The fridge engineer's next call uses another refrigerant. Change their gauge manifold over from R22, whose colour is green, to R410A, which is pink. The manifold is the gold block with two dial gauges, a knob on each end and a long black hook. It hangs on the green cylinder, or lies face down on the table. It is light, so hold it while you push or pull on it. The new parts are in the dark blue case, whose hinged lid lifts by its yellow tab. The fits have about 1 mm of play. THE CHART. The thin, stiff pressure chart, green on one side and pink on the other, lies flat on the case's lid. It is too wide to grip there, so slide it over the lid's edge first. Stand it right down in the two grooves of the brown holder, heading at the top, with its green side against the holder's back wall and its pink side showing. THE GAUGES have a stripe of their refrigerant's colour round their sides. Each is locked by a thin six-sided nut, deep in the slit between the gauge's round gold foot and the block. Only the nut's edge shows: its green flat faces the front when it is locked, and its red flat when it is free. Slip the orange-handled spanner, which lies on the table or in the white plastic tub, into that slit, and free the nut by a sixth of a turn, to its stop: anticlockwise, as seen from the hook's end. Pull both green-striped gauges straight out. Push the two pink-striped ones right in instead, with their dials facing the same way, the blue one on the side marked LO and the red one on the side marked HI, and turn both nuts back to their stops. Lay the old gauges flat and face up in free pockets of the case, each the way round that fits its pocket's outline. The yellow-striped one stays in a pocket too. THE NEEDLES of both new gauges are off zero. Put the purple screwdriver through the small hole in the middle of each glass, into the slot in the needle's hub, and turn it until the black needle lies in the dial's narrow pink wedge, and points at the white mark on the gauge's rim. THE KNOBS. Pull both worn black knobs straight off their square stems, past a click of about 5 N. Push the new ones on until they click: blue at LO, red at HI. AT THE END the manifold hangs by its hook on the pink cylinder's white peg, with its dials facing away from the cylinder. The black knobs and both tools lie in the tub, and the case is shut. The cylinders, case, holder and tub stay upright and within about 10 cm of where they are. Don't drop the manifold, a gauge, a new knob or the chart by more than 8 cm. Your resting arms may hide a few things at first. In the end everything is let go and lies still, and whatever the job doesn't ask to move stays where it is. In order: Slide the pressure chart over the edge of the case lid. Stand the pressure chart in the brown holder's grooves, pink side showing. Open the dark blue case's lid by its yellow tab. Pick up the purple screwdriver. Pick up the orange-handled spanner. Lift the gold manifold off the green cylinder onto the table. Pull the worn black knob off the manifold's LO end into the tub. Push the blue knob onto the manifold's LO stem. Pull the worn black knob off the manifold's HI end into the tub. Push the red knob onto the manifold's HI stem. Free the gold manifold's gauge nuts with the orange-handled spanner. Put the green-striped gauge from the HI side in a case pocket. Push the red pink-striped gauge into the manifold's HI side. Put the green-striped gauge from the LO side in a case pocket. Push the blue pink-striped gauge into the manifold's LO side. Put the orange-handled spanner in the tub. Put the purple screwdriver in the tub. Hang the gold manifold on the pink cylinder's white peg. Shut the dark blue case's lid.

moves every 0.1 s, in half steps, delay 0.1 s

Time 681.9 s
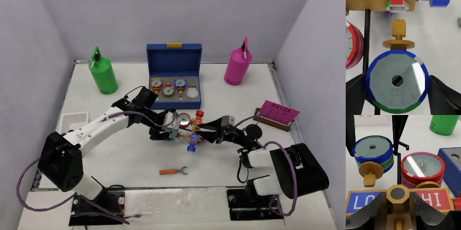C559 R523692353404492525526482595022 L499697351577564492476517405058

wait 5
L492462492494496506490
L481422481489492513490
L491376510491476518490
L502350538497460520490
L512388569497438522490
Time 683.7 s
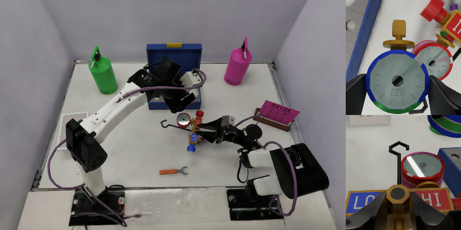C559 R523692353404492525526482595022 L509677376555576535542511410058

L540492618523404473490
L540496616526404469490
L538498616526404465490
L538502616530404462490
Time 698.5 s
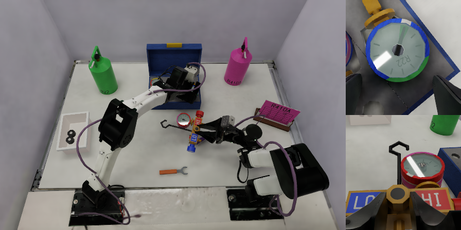C559 R523693353403492525526483595022 L520713413554565554576489436070

L409436599534488506500
L415438598534480508500
L415438600534476508500
L415438600534472508500
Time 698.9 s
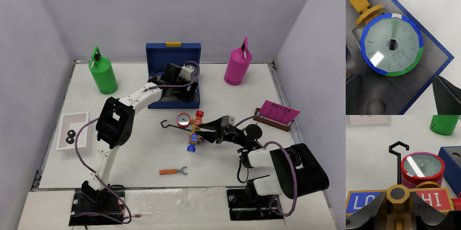C559 R523693353403492525526483595022 L518713412561564546568486428070

L416436602534472508500
L416436602534470508500
L416436602534470508500
L416436602534470508500
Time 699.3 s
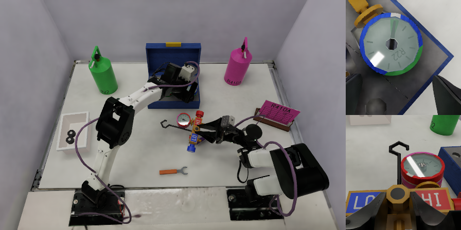C559 R523693353403492525526483595022 L518713412562564546568486428070

L416436602534470508500
L416436602534470508500
L416436602534470506500
L500500500500500500500
hold
L496498504
L494498508
L494490504
L494484500500496502500
L492470498498496504500
L494456496
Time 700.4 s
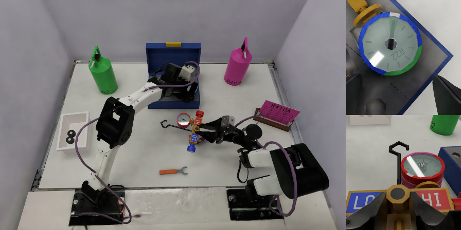C559 R523693353403492525526483595022 L518713412562564545567486427070

L494438496
L494420500
L498398508506496498500
L503380518512496493500
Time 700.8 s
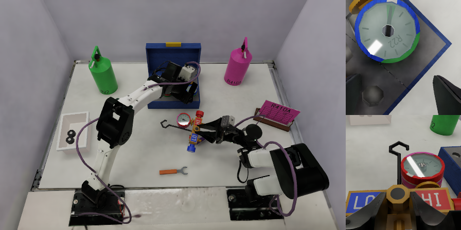C559 R523693353403492525526483595022 L516713409558571540568485428071

L502370542525492489500
L499364564537490484500
L503372564539490484500
L492378580543488482500
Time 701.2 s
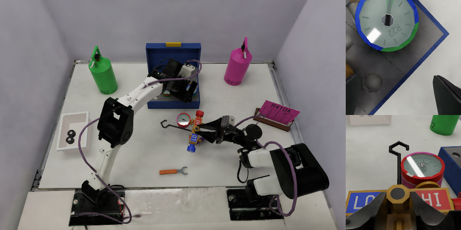C559 R523693353403492525526483595022 L515711408555575538569485430071

L483378591547486482500
L489378586547488482500
L500378578545492482500
L498380580547490482500
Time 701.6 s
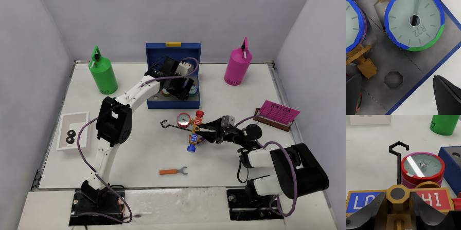C559 R523693353403492525526483595022 L511711412552574542572488432071

L487384591551488485500
L487384589549488485500
L477388597551486485500
L469394600551484487500
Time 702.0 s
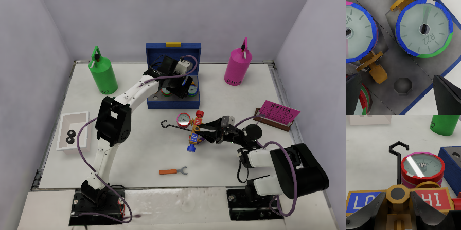C559 R523693353403492525526483595022 L510709416552572546573490432071

L471398593549484487500
L476412583545486488500
L484420571541488488500
L493422560537492488500
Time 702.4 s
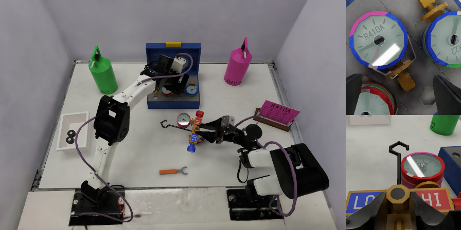C559 R523693353403492525526483595022 L506710422551568553576495435071

L495426552533492488500
L498428546531492488500
L496432542529494490500
L494436540524492491500
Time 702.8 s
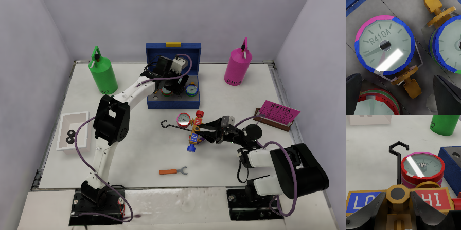C559 R523693353403492525526483595022 L506711424551566555575496435071

L492440538523492491500
L490444536522492493500
L490444536520492493500
L488444535520490493500
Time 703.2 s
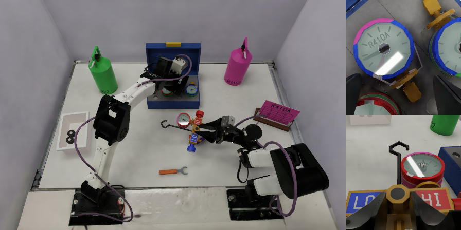C559 R523693353403492525526483595022 L506712424552564556575496434071

L486442533520490495500
L486442533520490495500
L486442533518490495500
L486442533518490495500
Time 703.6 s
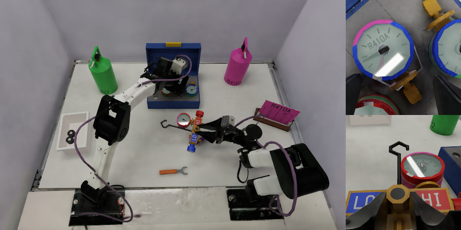C559 R523693353403492525526483595022 L507712424553564556575496434071

L486442531518490495500
L486442531518490495500
L486444531518490495500
L488446529516492495500
L495450518512496495500
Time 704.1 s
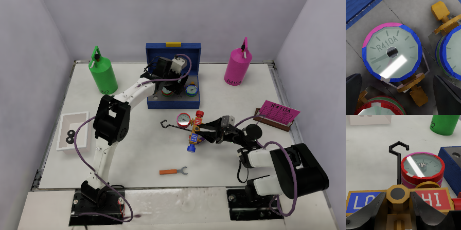C559 R523693353403492525526483595022 L504711427550563560578499437071

L514452505510504493500
L514454505510504493500
L516462503508504492500
L520476499504506494500
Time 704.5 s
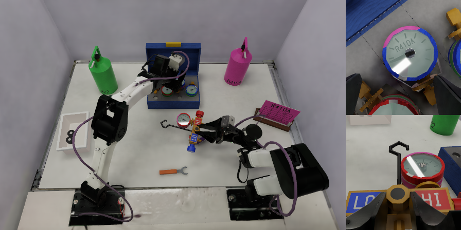C559 R523693353403492525526483595022 L502707429548560564580501440072

L524492491500508496500
L523502489498508498500
L519506489498508498500
L517506491498506498500
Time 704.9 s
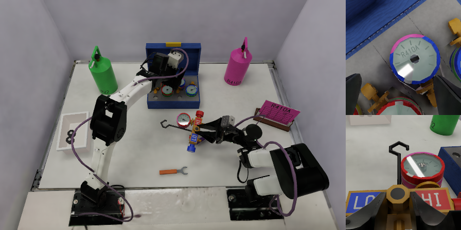C559 R523693353403492525526483595022 L502704430548558566580502440072

L514506493498506498500
L510506495
L506506496
L502506500
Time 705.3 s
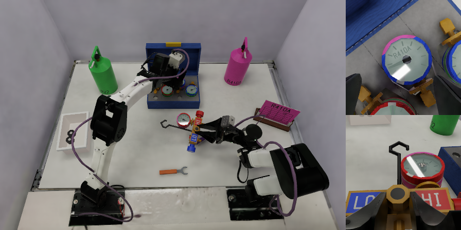C559 R523693353403492525526483595022 L504704429551558564578500438072

L500506502
L498506502
L498506502
L498506502
L498506502
L498506500
L498506500
L498506500
L498506500
L508512504498500502500
L514518509496500502500
L518522509494502504500
L518532505492502504500
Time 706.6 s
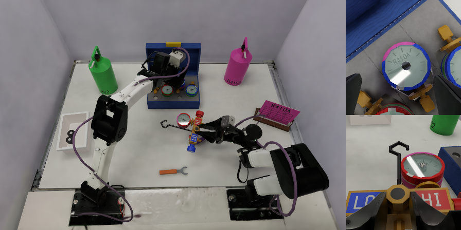C559 R523693353403492525526483595022 L505703431552556565578501437072

L514538499490502505500
L512538495490502505500
L512536497490502505500
L510532497490502505500
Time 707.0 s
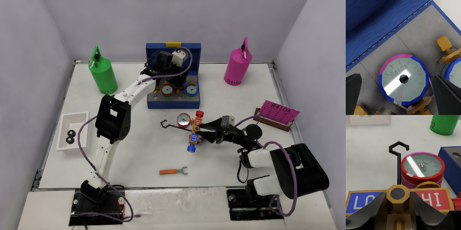C559 R523693353403492525526483595022 L508704433552556565577501437072

L508530494492500504500
L502528492492500504500
L499528490492500504500
L499528490492500504500
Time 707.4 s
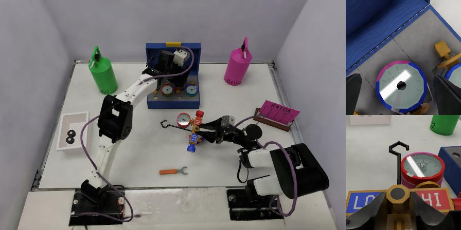C559 R523693353403492525526483595022 L509705433553556564577501436072

L499528490492500504500
L499526490492500504500
L499526490492500504500
L499526490492500504500
L498520492494500504500
L498510494
L498502498
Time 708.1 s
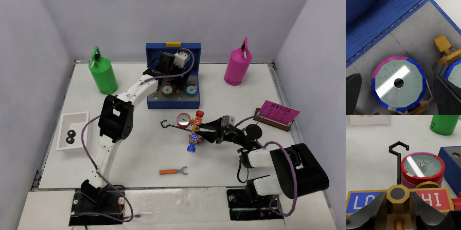C559 R523693353403492525526483595022 L509708432552558562577500436072

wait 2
L500496502
L500496502
L500496502
L500496502
L500496502
L500496502
L500496502
L500504504
L502512506504500498500
L500524504
L500536504502500498500
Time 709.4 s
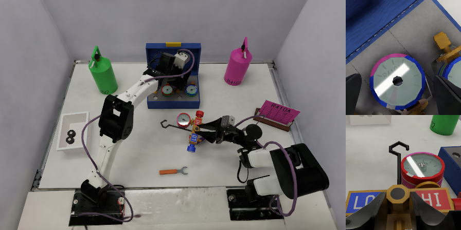C559 R523693353403492525526483595022 L509709432552559562577500436072

R502500504500502500490 L500530502
R504500508500506500490 L500512506502500498500
R511494521510522501490 L502504506
R516486531520536499490 L500504506
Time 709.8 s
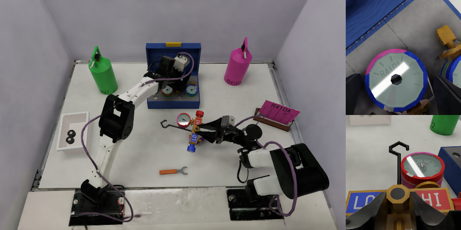C559 R523692353404492525526482595022 L509712431551560562577500436072

R522480537528548499490 L502504506
R524480535532550496490 L502504506
R524484537532552494490 L500504504502500498460
R528486542530554492490 L500506502500500500460
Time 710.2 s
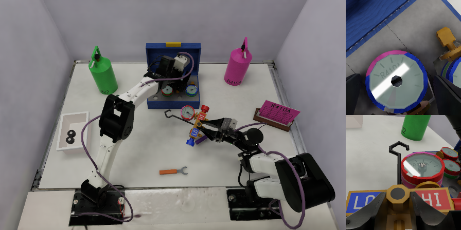C559 R525688357410487540543470585022 L509712432552559562577500436066

R530484542531554490490 L500506500500500500460
R534480542533556490490 L500506500500500500460
R536478542533556488490 L500504500500500500460
R536474540533556486490 L500504500500500500460
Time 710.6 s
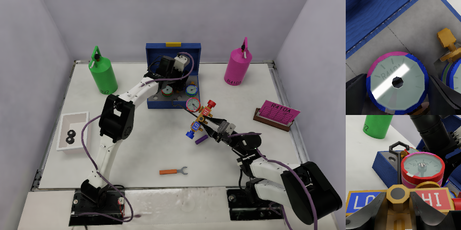C559 R527685361420483557558457569022 L509712432552559562577500436058

R538472540531558484490 L500506500
R538466538531558484490 L500504500
R540460538529558482490 L500504500
R540456538529558482490 L500504500
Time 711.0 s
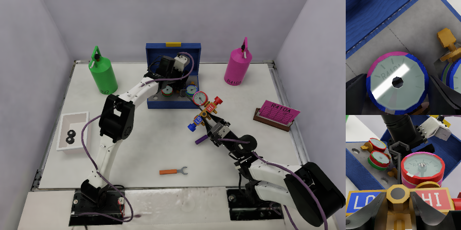C559 R530684366433482572567444548022 L509712432552559562577500436058

R538448540527560479490 L500504500
R536436540527560481490 L500506500
R532432540525560481490 L500504500
R534440538521558479490 L500504500
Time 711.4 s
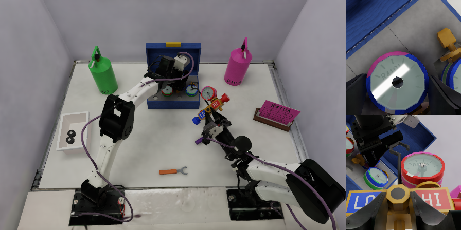C559 R534681370450481585569433526022 L509712432552559562577500436058

R524444533517552479490 L500506498
R512444531515546481490 L500504500
R505450520513530489490 L500504498
R501462512510518495490 L500504500
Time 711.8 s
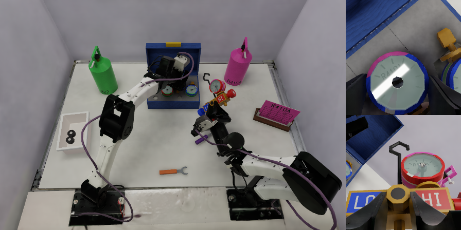C559 R537677374469481593565424506022 L509712432552559562577500436058

R504470504508510498490 L502506498
R498472504508504500490 L500504500
R492472502508500500490 L500506500
R488472501508498502490 L500504500
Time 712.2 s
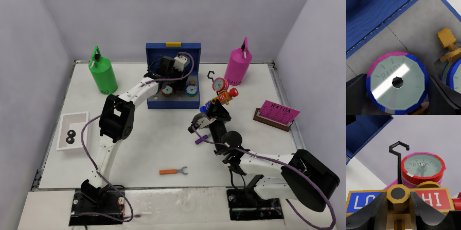C559 R539676375475481595563422501022 L509712432552559562577500436058

R488474501508498502490 L502504498
R490480501506498502490 L500504500
R496488500 L500504500
R498494500 L500504500
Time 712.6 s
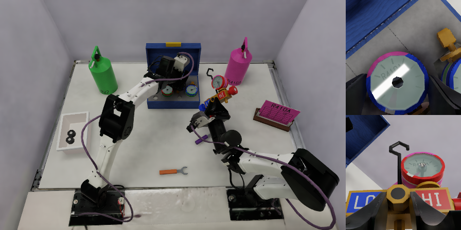C559 R537673376475479594563422499022 L509712432552559562577500436058

L500506498
L500504500
L500504500
L500504500
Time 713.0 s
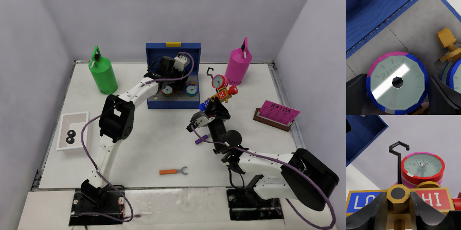C559 R537672376475478594563423499022 L509712432552559562577500436058

L500504500
L500504500
L500494498
L498484496498500500490
L496466494496500502490
L495448490
L493428488494500504490
L491410485
L493392490500498500490
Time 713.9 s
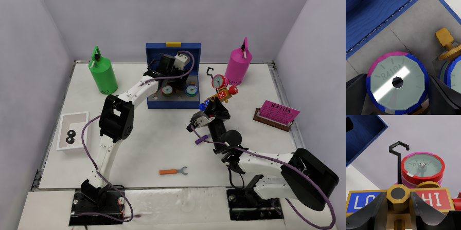C559 R537672376475478594563423499022 L509709432551560561577500436058

L492384494504498498490
L479398477506490496490
L466408460510482497490
L451432433506476496490
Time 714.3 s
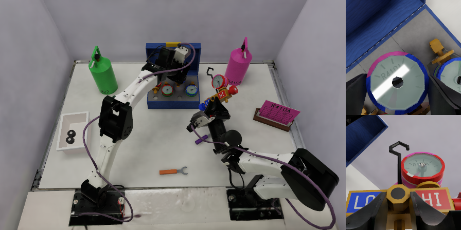C559 R537672376475478594563423499022 L508701431550560562577500437058

L448418429512472495490
L468398454521476489490
L468404456521476489490
L466418454519474491490
